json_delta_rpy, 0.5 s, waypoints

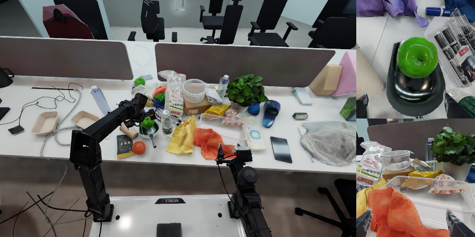R 244 -282 166, 100 7 -2, 6 -99 -10, 88. L 436 161 126, 44 -1 -90, 28 -95 14, 88. Camera -128 -14 840, 63 -3 -78, -3 -100 2

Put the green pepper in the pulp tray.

{"right": {"position": {"x": 0.0, "y": 0.0, "z": 0.1}}, "left": {"position": {"x": 21.1, "y": -12.3, "z": -8.4}, "rotation": {"roll": -1.0, "pitch": 6.2, "yaw": 1.6}}}
